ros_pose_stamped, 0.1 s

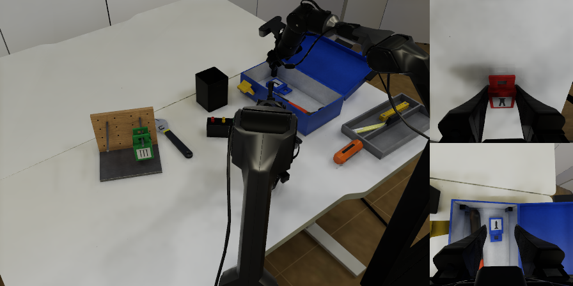R 583 -266 110, 45 -15 -88, 9 -97 21, 53. L 282 27 20, 0 -3 -100, -100 -2 0, 46. Camera -230 524 803, 61 -41 -68, -56 -83 0
right_pose: {position: {x: 0.5830, y: -0.2659, z: 0.1102}, orientation: {x: 0.968, y: 0.066, z: 0.226, w: 0.091}}
right_gripper: {position: 0.0525}
left_pose: {position: {x: 0.2816, y: 0.0270, z: 0.0198}, orientation: {x: 0.713, y: -0.701, z: 0.010, w: 0.010}}
left_gripper: {position: 0.0460}

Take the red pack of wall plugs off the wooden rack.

right_pose: {position: {x: 0.5832, y: -0.2660, z: 0.1102}, orientation: {x: 0.968, y: 0.066, z: 0.226, w: 0.091}}
right_gripper: {position: 0.0515}
left_pose: {position: {x: 0.2814, y: 0.0238, z: 0.0148}, orientation: {x: 0.714, y: -0.700, z: 0.010, w: 0.011}}
left_gripper: {position: 0.0610}
